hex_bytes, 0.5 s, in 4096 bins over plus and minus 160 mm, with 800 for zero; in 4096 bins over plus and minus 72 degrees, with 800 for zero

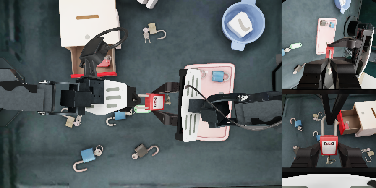R 34 684 -33, -71 70 4, 5 0 100, 37. L -14 644 -27, 71 70 -4, 70 -71 7, 3. Camera 869, 0 100 -2, 100 0 0

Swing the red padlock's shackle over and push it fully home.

7F37F77F9800800800FFF8027FB8277FB8018016C5
